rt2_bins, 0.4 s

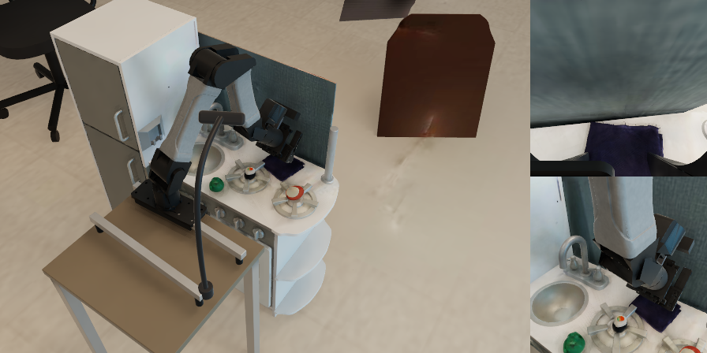R 408 -101 36, 70 -12 -70, -16 -99 0, 73. Camera -579 -632 1077, 60 36 -71, 51 -86 0

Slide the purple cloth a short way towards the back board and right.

0 124 124 121 128 128 128 2
